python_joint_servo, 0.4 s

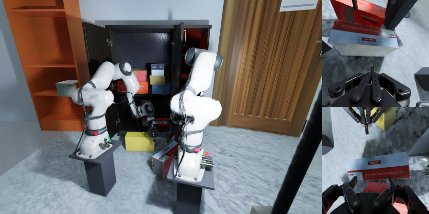R joints -12 33 21 -154 -36 181 -17, 312 -134 247, -10 19 -98, 84 -51 -19, 90. L joints 5 54 -26 -119 -9 147 106, 371 34 195, -47 -33 -82, -84 45 30, 1. Camera -730 -333 921, 91 26 -33, 27 -96 1
right.servo_j([-0.211, 0.576, 0.358, -2.696, -0.622, 3.159, -0.291])
right.gripper.move(0.090)
left.servo_j([0.096, 0.943, -0.456, -2.082, -0.152, 2.566, 1.856])
left.gripper.move(0.001)

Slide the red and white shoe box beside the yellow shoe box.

right.servo_j([-0.193, 0.604, 0.280, -2.728, -0.664, 3.226, -0.337])
left.servo_j([0.153, 0.987, -0.505, -2.075, -0.187, 2.595, 1.909])
left.gripper.move(0.000)
